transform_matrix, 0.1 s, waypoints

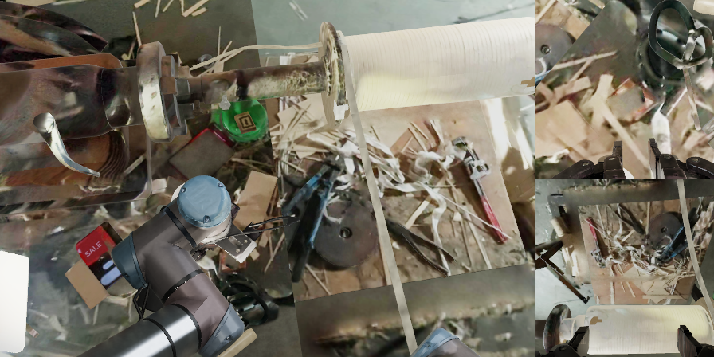R 372 -463 442, 50 -1 -87, 2 100 0, 88. L 402 74 76, 7 4 -100, -71 71 -2, 28. Camera 123 -5 1153, 34 -4 -94, -11 -99 0
right matrix: -0.865 0.020 0.501 0.372 0.015 1.000 -0.013 -0.463 -0.501 -0.004 -0.865 0.442; gripper: 0.088
left matrix: -0.705 -0.706 0.072 0.402 -0.705 0.708 0.044 0.074 -0.082 -0.020 -0.996 0.076; gripper: 0.028

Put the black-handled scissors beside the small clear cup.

left matrix: -0.678 -0.734 -0.043 0.364 -0.734 0.679 0.003 0.089 0.027 0.034 -0.999 0.072
